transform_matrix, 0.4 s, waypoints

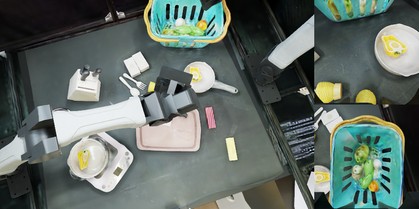R 255 -299 191, 12 32 -94, 94 -34 0, 44. L 42 -110 20, 52 -41 -75, -62 -79 0, 60. Camera -116 -4 723, 21 -8 -97, -34 -94 0
right matrix: 0.322 0.940 0.116 0.255 0.885 -0.342 0.317 -0.299 0.337 0.000 -0.941 0.191; gripper: 0.044
left matrix: 0.589 -0.616 0.524 0.042 -0.460 -0.788 -0.410 -0.110 0.665 0.000 -0.747 0.020; gripper: 0.060

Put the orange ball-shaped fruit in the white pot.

right matrix: 0.323 0.940 0.113 0.255 0.884 -0.342 0.317 -0.299 0.337 -0.002 -0.941 0.191; gripper: 0.057
left matrix: 0.589 -0.615 0.524 0.042 -0.460 -0.788 -0.408 -0.109 0.665 -0.001 -0.747 0.022; gripper: 0.051
